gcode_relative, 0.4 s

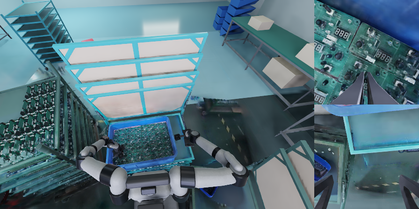R 314 -298 212, 3 -2 -100, 100 0 3, 89. L 282 259 41, -38 -23 -90, -50 87 -1, 5. Camera -76 -41 1218, 61 -3 -79, -8 -100 -2

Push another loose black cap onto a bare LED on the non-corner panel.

T1 G91 G1 X0.0 Y0.0 Z0.0 A0.0 B0.0 C0.0 S89.3
T2 G91 G1 X-21.4 Y-46.9 Z24.8 A0.7 B-0.2 C-0.2 S0.2
